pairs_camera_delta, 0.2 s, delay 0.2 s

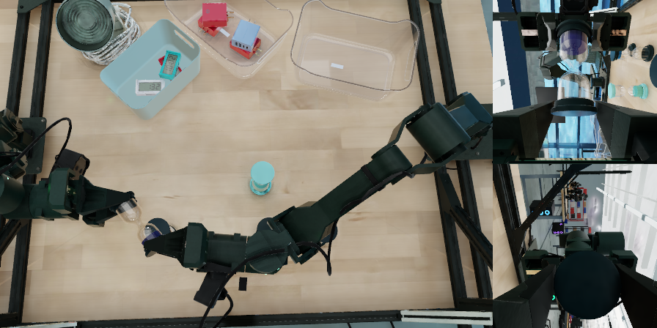R -145 130 690, -100 -7 2, 0 -28 -96, 46. L -197 61 712, 100 -1 1, 0 28 96, 46. Camera 909, 1 -27 -96

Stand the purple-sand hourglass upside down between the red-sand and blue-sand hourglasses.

R: position x=+0 y=+0 z=+0 grip=-46 | L: position x=+0 y=+0 z=+0 grip=+21
